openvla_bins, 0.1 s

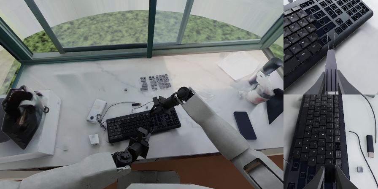R 62 99 798, -75 47 47, -22 -84 49, 16. L 23 243 748, 47 -15 87, 85 33 -40, 17. Base. Head 0 61. Camera 826, 0 -49 -87

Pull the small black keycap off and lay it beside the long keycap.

127 117 134 128 128 129 0 137 136 125 129 129 135 0 128 128 128 128 128
